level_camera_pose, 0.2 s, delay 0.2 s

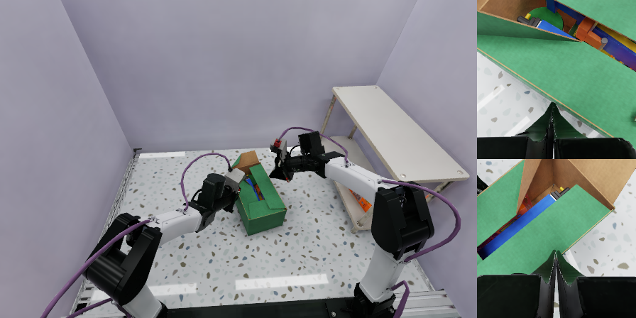R 126 653 531, -79 53 30, 37 3 93, 0. L -14 713 465, 52 51 69, 80 0 -60, 0. Camera 812, 0 73 69, 100 0 0
R531663383421553530537503593000 L497678366552551569580500440000

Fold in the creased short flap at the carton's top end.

R536660398414544525529502596000 L497678366553550569579500439000
